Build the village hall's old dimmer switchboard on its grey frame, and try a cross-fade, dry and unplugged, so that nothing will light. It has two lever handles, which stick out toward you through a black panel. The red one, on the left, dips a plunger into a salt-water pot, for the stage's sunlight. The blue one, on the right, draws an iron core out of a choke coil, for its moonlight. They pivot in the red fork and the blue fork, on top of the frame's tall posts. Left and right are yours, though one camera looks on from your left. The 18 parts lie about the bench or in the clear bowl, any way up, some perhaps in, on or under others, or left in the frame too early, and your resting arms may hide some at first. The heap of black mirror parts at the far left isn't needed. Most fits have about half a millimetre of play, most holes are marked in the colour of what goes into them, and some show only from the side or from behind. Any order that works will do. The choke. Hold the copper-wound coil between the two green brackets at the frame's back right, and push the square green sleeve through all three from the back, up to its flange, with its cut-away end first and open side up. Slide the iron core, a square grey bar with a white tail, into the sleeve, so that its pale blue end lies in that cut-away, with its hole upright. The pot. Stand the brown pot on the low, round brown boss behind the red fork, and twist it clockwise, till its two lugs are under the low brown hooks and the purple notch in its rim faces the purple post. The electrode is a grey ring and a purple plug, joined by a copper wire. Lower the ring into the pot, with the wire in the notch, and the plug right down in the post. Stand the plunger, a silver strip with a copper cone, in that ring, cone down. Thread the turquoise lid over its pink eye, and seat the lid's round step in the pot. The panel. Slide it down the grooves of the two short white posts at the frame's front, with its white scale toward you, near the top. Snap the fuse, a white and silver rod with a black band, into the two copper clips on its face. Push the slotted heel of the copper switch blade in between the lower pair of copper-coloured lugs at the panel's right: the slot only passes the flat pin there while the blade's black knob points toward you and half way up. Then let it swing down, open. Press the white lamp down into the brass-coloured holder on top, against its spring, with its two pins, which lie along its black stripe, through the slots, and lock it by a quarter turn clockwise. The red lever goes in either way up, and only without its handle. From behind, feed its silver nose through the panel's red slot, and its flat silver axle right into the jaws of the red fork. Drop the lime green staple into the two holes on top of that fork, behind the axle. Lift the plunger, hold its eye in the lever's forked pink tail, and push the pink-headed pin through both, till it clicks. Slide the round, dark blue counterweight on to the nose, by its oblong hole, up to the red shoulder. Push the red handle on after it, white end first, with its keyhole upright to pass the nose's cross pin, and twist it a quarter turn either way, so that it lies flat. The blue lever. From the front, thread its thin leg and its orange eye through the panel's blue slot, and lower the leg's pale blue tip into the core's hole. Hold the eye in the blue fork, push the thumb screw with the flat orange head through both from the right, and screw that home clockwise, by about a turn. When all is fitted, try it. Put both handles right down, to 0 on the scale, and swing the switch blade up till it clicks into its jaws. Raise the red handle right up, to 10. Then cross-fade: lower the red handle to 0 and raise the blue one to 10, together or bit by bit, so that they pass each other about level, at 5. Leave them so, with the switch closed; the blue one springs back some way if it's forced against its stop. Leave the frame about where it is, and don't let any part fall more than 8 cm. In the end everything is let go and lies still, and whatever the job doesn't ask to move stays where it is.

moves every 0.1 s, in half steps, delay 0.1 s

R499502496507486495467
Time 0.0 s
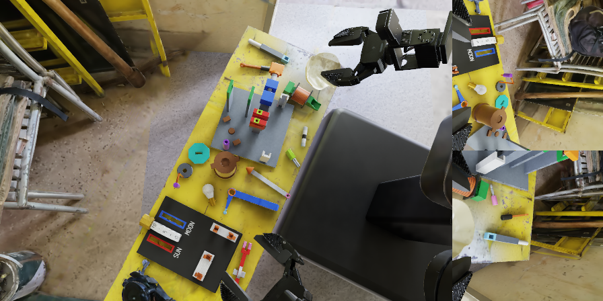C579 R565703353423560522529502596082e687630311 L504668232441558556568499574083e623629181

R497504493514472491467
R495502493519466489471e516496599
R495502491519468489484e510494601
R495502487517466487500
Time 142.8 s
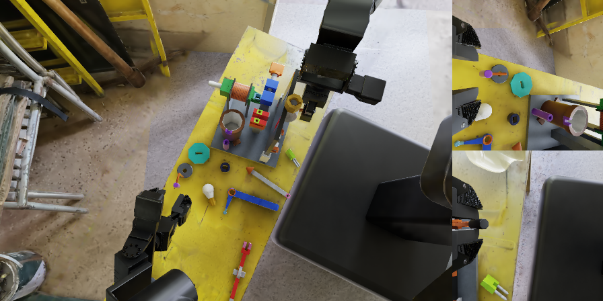C579 R556708318509600497468500405013e602627385 L467703262514579560597500476037e524621179

R495502504
R497502503
R497502503
R497502503
R496500501
hold
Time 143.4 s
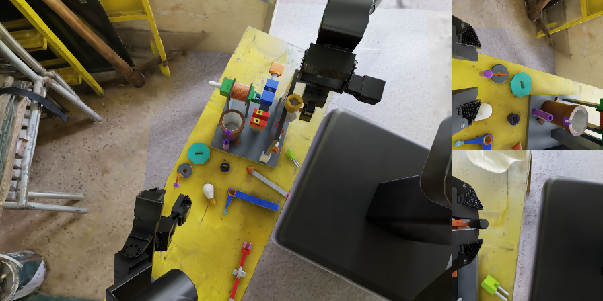C579 R556708318509600497469500405013e602627385 L467703262514579560597500476037e524621179

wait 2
R502506499502500512490
R506510498507500523490
R512512493508500527490
R512514493508502527490
R512514493508502527490
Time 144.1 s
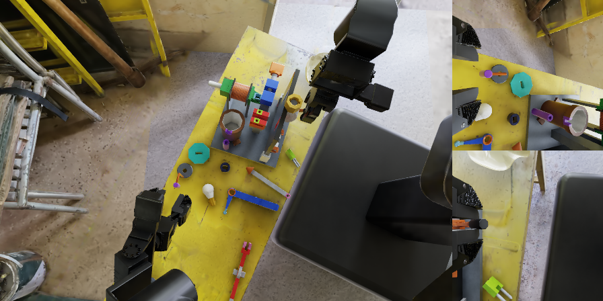C579 R557711318490599503469500405013e608629386 L467703262514579560597500476037e524621179

R512514493508500527490
R511510494503500514514
R507504495499502503512
R506500498499500498510
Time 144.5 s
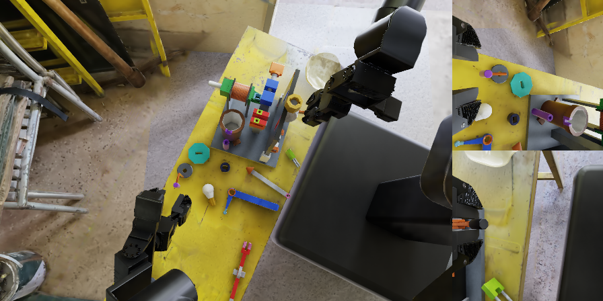C579 R557712318478597507468500405020e614631385 L467703262514579560597500476037e524621179

R507500497
R507502497
R506502498
R506500498
R511478496
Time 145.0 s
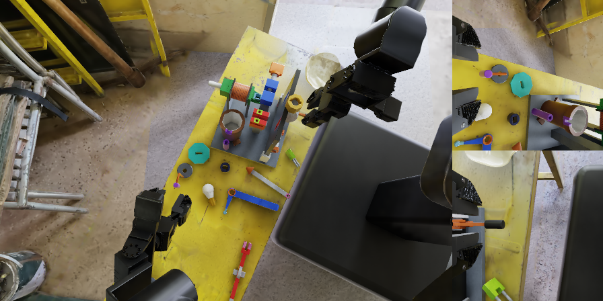C579 R558713317479597507469500405024e614631386 L467703262514579560597500476037e524621179

R513454495
R509442495
R507444495
R503466497
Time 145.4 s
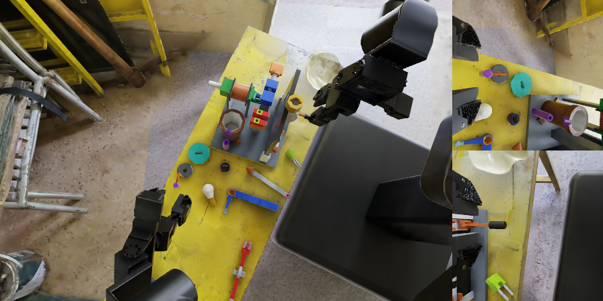C579 R560704317479598507469500405024e614629387 L467703262514579560597500476037e524621179

R499488498
hold
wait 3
L502514510
L503524518
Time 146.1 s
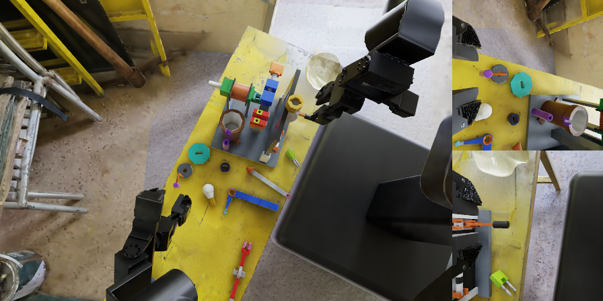C579 R561702317479598507469500405024e614629387 L467703263514579560597500476037e524621180

L505526519
L502518512
L499514509
L499512509
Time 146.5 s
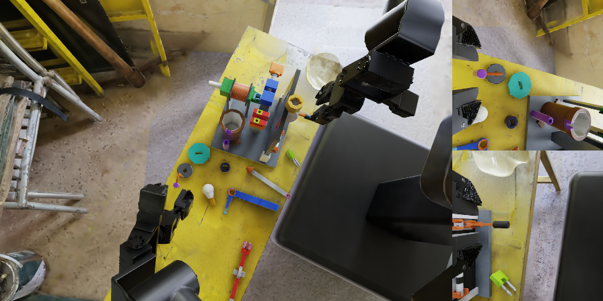C579 R561702317479598507469500405024e614629387 L468707266515579560597500476037e524624182

L501510508
L501510508
L500510506
L500508506
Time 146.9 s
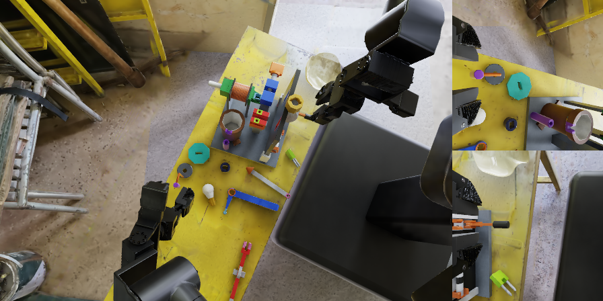C579 R560702317479598507469500405024e614629387 L468709268515579560597500476037e524625184

L500508504
L500506504
L499504503500500500464
L498500501500500500464
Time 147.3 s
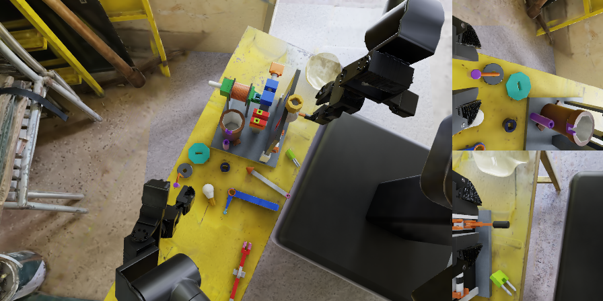C579 R560702317479598507469500405024e614629387 L469711269515579560597500476032e524626185

L499500498501500502473
L500500500501500502489
L499500498500500500489
L499500498500500500489
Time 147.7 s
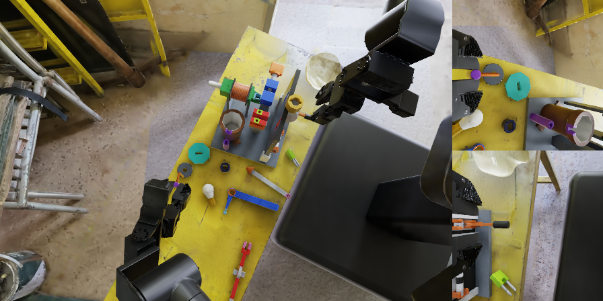C579 R560702317479598507469500405024e615628388 L469711269514579560597500476013e524626184

hold
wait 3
R495494508486500503500 L503470501
R489486515471500509500 L503440503
R489486521481500507500 L500446504
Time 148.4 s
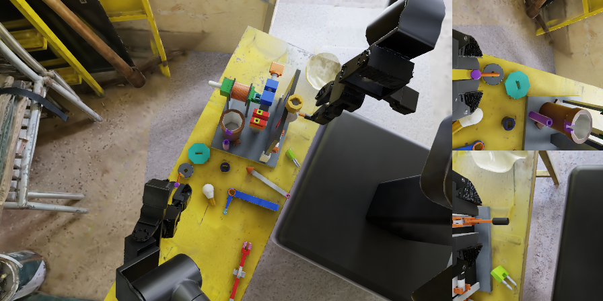C579 R560701317477597499469492405024e617626390 L469708269515579560597500476013e524625183

R493488515484498504500 L508450516
R493488511479498506500 L522448524
R489488523479500508500 L522438530
R491490521479498506500 L526444535501502502490
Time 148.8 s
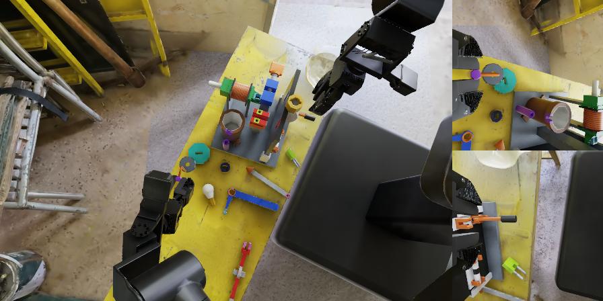C579 R558698320473594482471474408024e627616395 L473696273515579560597500476013e524620180

R491490521479498506500 L534450541500504500490
R489490523481500505500 L538448545
R494496517488500502500 L521466528
R493496515488500502500 L524468530501502502490e500508506
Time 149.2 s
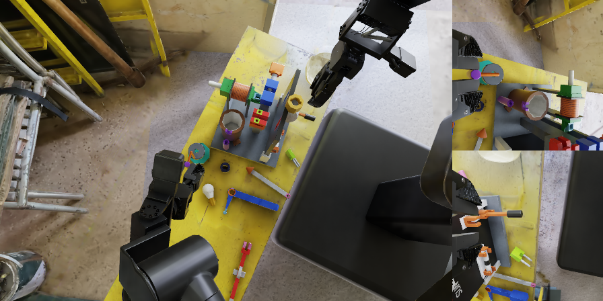C579 R556696322470590469473461412024e634609397 L479688279516579559597500474013e523618179

R492492514481500505500 L532466535498502501490e499510509
R489492523479500506500 L547454551503506501490
R494498519488500502500 L527470533
R494496517488500502500 L533482530
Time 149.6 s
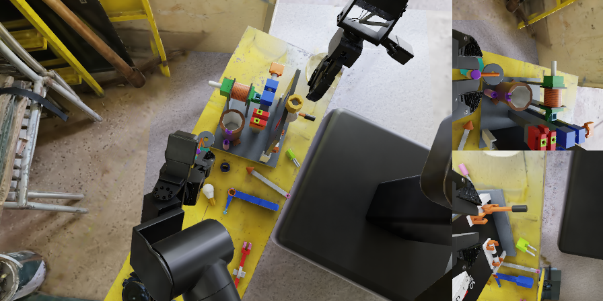C579 R555694325467584457475448418024e638605398 L486681286517579559596501472013e522620181

R494490513481498505500 L546488538498502501490
R490492525479500506500 L564482551499508498490
R489490528474500505500 L562494547500508500490
R487488533470498507500 L561506543
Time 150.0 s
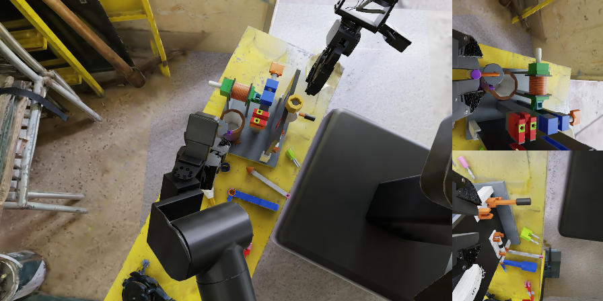C579 R553691326465575444478435427024e640603398 L495679293518580558595501470013e521621183

R486490537469498507500 L541508525
R484492538469500507500 L518504508
R484492532469500507500
R486490531467498508500
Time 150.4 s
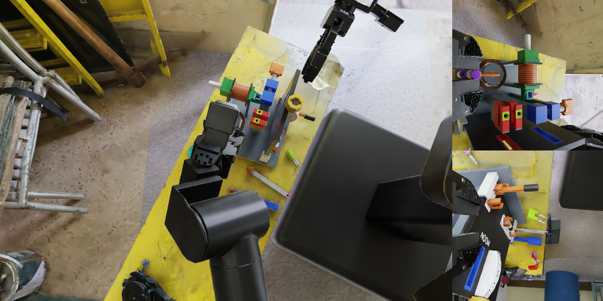C579 R550686332461554425484416448024e638604398 L501680297519580558595501468013e521623186

R485492529467498508500
R484494532469498507500
R483494528468498506500
R481494529466500506500e461548487
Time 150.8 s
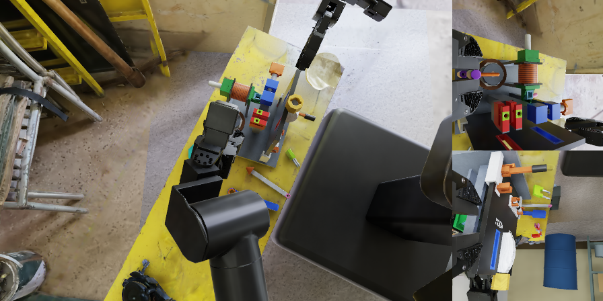C579 R546682336460530413492405471024e631610397 L501680297518580558595501468013e521623186

R475494524466498506500e455552483
R472494523470500505500
R476498515482500503500
R483506511492500501500
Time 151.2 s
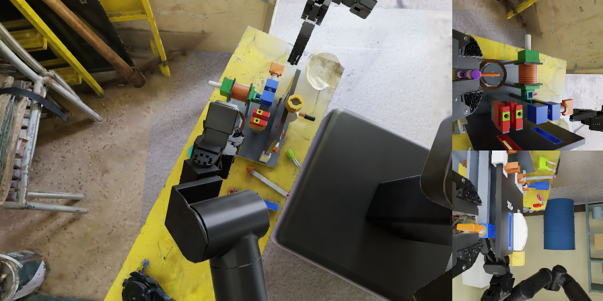C579 R542679340459510409496400491024e624617394 L501680297518580558595501468013e521623186

R482504503494500500500
R483504500494498500500
R487504500
R490506502497500499500
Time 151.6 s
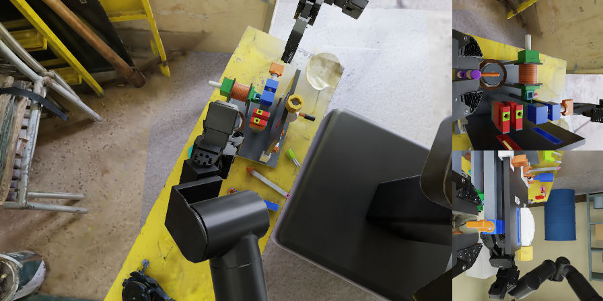C579 R537678340460504409498400497024e618620393 L501680297518580558595501469013e521623186

R493504503496500500500
R494504500
R493506498498498501500
R493504498
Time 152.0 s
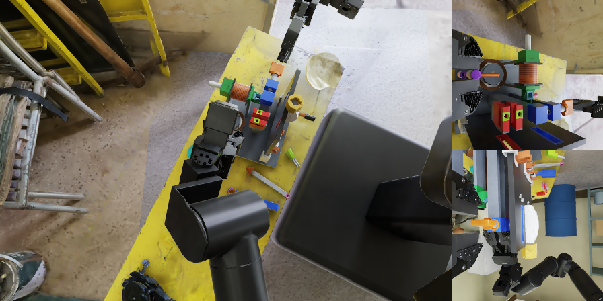C579 R535678341459501409498400500024e616621392 L501680297518580558595501469013e521623186

R497506499
R501506502
R502506499
R503506497
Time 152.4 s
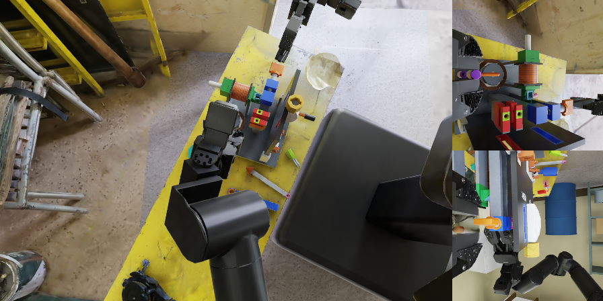C579 R534678341459500409499400500024e615622391 L501680297518580558595501469013e521623186

R503506497
R504506499
R504506499
hold
hold
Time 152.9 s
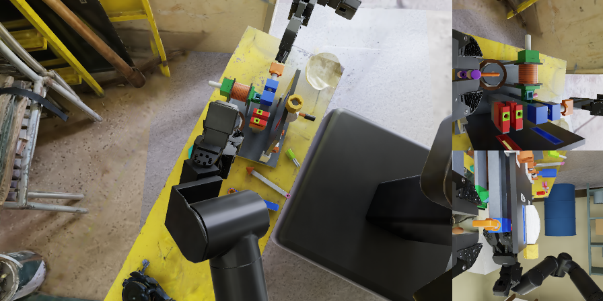C579 R535678341460501408498400500024e615622391 L501680297518580558595501469013e521623186

hold
L501500502499502498490
L500500504
L499506503
L503512501
L504518499
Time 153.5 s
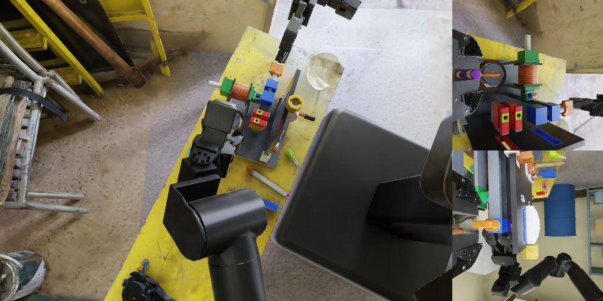C579 R535679341460501408498400500024e615622391 L501681298519580557595500468013e521624187

L502520499
L502522499
L503522501
L503534501
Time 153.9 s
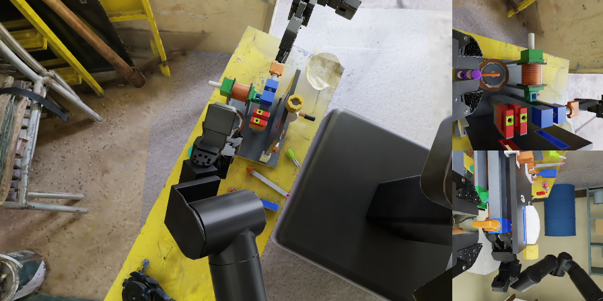C579 R535679341460501408498400500024e615622391 L501685297519580557595500468013e522625187

L502548499
L504558499
L504556499
L504538499
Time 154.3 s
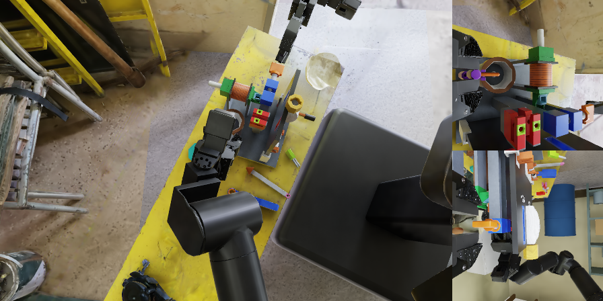C579 R535679341460501408498400500024e615622391 L501695298519580558595500468013e523628187

L504532499
L503528501
L504526499
L504520499
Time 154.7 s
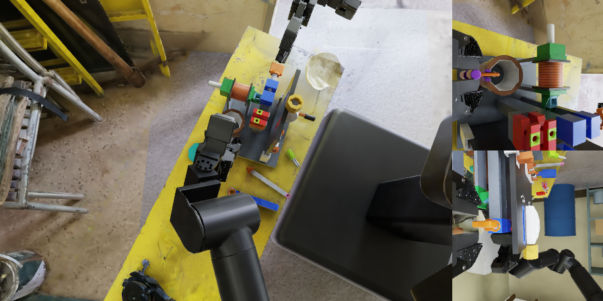C579 R535679341460501408498400500024e615622391 L501700297519580557595500468013e524630188

L502518499
L504518500
L502516499e510512503
L501512497
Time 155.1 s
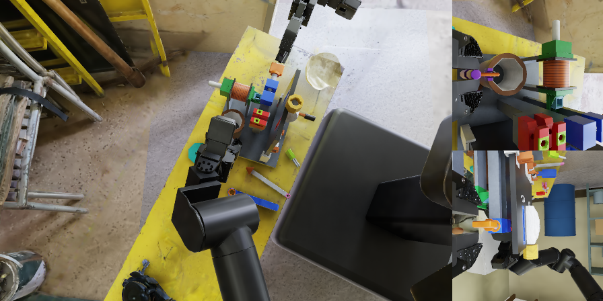C579 R535679341460501408498400500024e615622391 L501703298519580557595500468013e525631188

L502510499
L500512500
L499514498
L501510497
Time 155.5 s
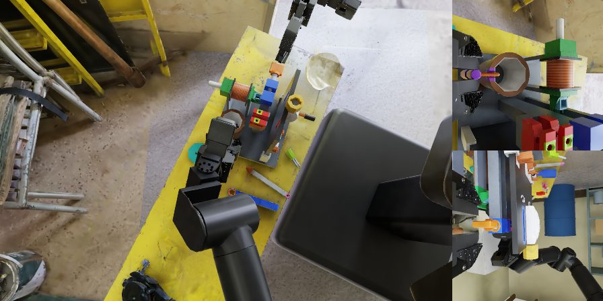C579 R535679341460501408498400500024e615622391 L501705297519579557595500468013e526632189

L502504499
L501504497
L501504497
L501504497
L501504497
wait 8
R493498481497500499500 L501504497500500500514
R487498464 L501504497500500500512
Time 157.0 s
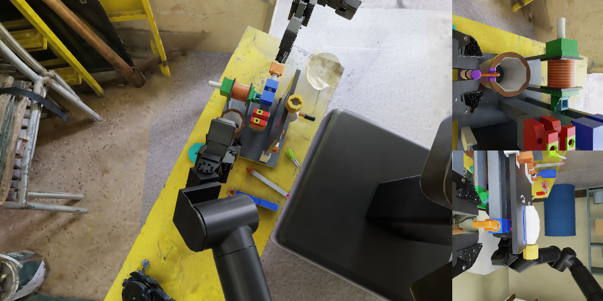C579 R534679340460501408497400500024e614623391 L501706298519579558595500468013e526632188

R484494457 L496482478499494498510
R482494464 L491458459499490498500
R488494479498500501476 L492464450502476499518
R495492491498500501476 L501482451502464499518
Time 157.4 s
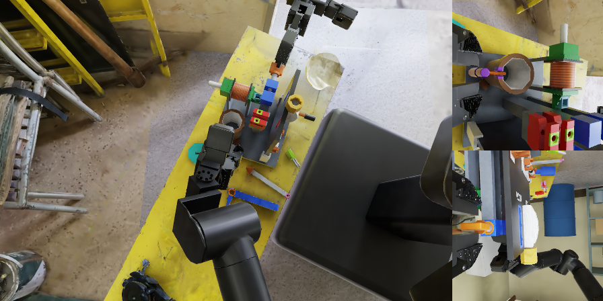C579 R532679334460501408497400500021e614624390 L500701293516579559597500474025e528630184

R498494501498500501483 L514502452500462494514
R500500500500500500491 L514506458502462493506
R498502501502500499491 L514508458502460495500
R498502501502500499491 L516510458500460496500
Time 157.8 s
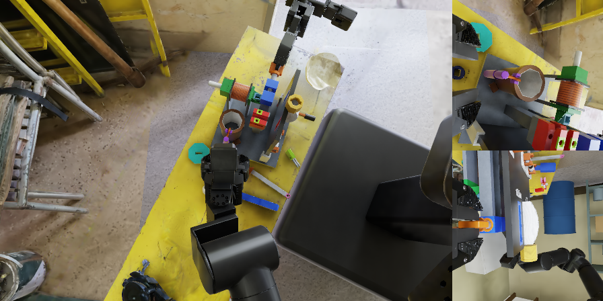C579 R532678333460499408497400502010e613624390 L501701284500578563600498502040e535627174

L517510460500462494500e551504466
L519510461500462494500e553508471
L520512463500460494500
L525512463499462492500
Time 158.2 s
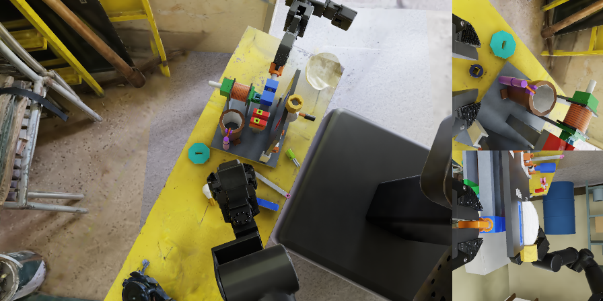C579 R532678333460500408497400502010e613624390 L503703276484578560595496530040e544627167

L530514465496462491500
L530514467495462491500
L537516469494462489500
L538516471491462488500
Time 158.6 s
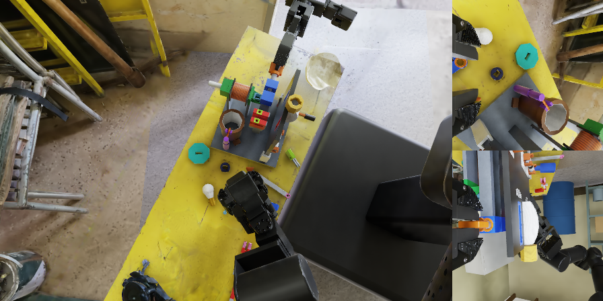C579 R532678333460500408497400502010e613624390 L507706269472581551583493556040e554630165

L543518473491464486500
L544518475491466486500e565548525
L548522475486466486500e563550532
L552522480486468484500
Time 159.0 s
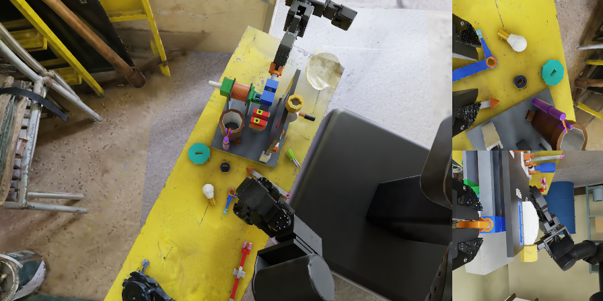C579 R532678333460500408497400502010e613624390 L516711261467589532562494579040e566638168

L536512493493482488500
L531512493494484489500
L529514485490480491500
L535516491491480488500
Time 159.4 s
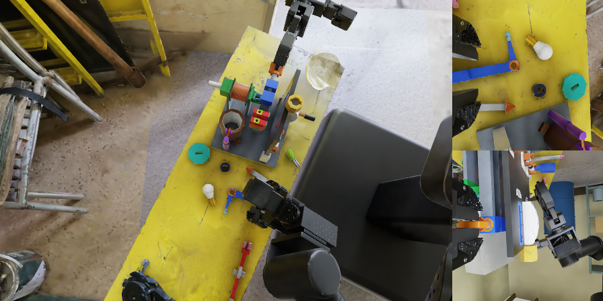C579 R532678333460500408497400502010e613624390 L522713258469592522551496586040e572643172

L523508498497488493500
L516506498498492494500
L515506494496490495500
L518506496496490495500
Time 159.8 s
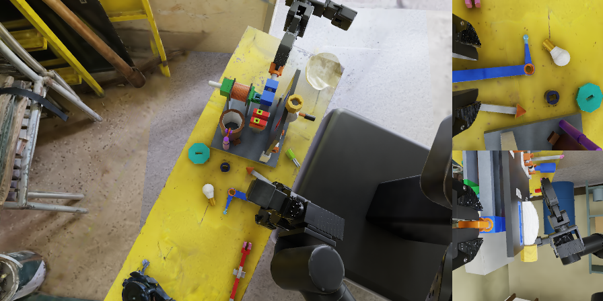C579 R532678333460500408497400502010e613624390 L526716256472595515542498591040e577646175

L516506498498492494500
L513506500498494494500
L510504498499494496500
L511504500499494496500
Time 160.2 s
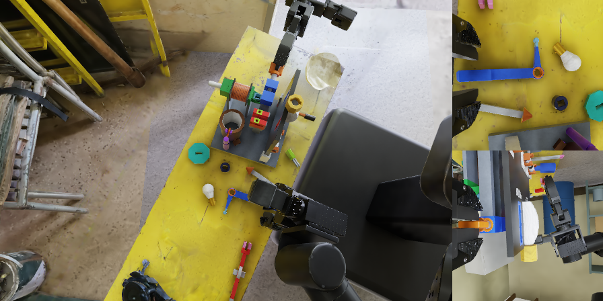C579 R532678333460500408497400502010e613624390 L529717255474596511537499593040e579647177

L512504498499494496500
L509502501499494496500
L504500500
L501500504
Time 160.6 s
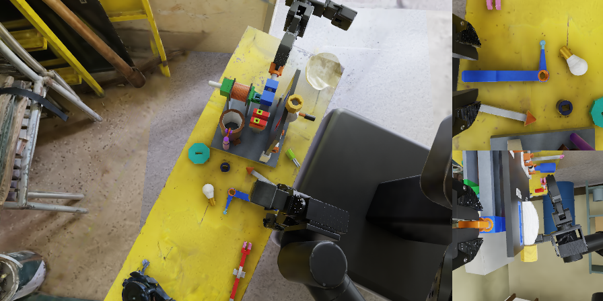C579 R532678333460500408497400502010e613624390 L530717254476597509534500594040e580648178

hold
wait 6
L496516501
L493528503
L492530501
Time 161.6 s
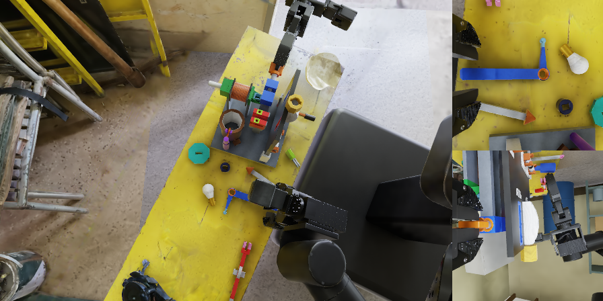C579 R532678333460500408497400502010e613624390 L530719255476597509534499594040e580648178

L494520502
L494518502
L494516502
L496514500
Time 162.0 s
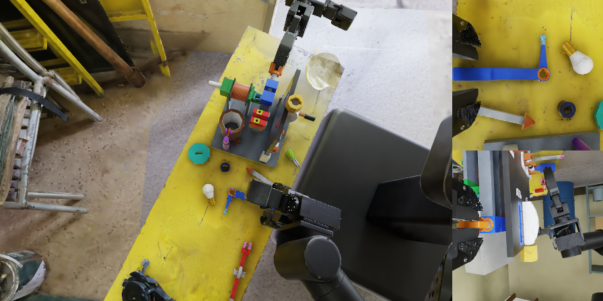C579 R532678333460500408497400502010e613624390 L529724255476597509534499594040e579649179

L497510499
L497510499
L496510501
L496510501
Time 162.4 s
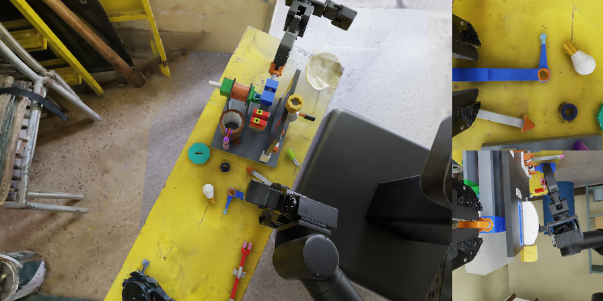C579 R532678333460500408497400502010e613624390 L528726256476597509534499594040e579649180

L498508501
L497504499501500502461
L499500498501500502461
L500500496498500501469
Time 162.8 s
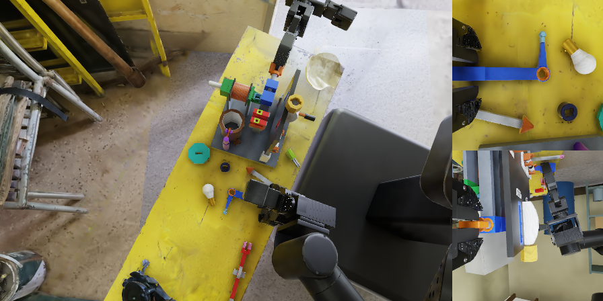C579 R532678333460500408497400502010e613624390 L528727256475596510534499594018e579650180

L499500496498500501484
L499500498500502500484
L500500500500502500484
hold
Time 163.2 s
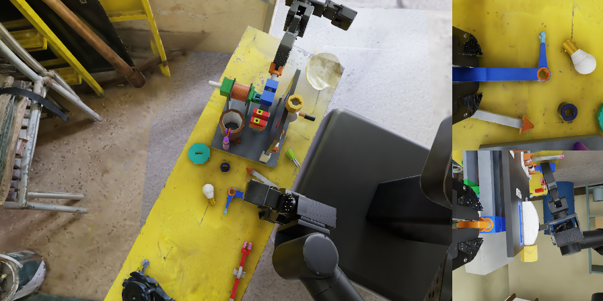C579 R532678333460500408497400502010e613624390 L528727256475596510534499594018e579650180

hold
hold
hold
R502500506 L504470500504500500490
R504500509503502501491 L508440504507502502490
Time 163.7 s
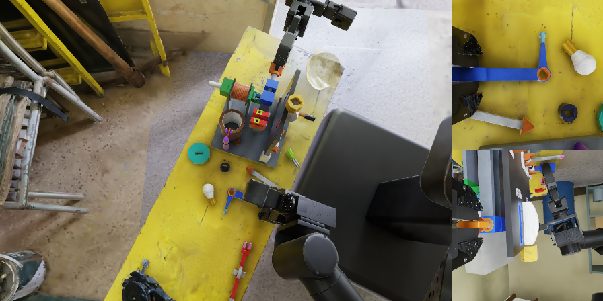C579 R532678333460500408497400501010e613624390 L528726256475596510534499594018e579649179

R504500509 L504450500
R504500509 L515458505517504500490
R506500511502502499491 L529454508532508499490
R507500514 L535456502536508499490
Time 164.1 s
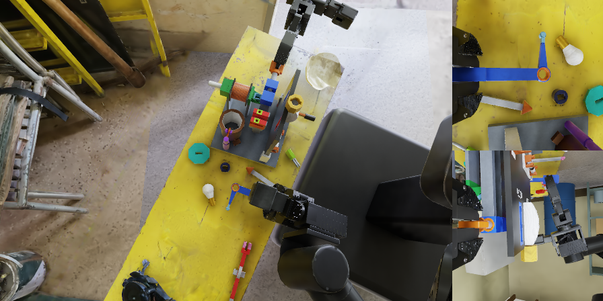C579 R532678334460501408498400500010e614623391 L531716258476595522537488592018e582644174

R507500514502504499491 L536468499534508500490
R505500507506502515491 L536478499534508500490
R502500506509502531491 L537480501536508499490
R501500502512500538491 L539480501536506499490
